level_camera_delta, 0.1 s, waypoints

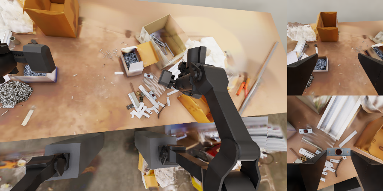R 237 515 174, 4 98 19, 95 2 -32, 48. L -263 338 199, -3 63 77, 100 0 4, 86. Camera 630, 17 96 23, 98 -17 0

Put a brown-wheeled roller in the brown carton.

R545468485492515503495 L500500500500500500500
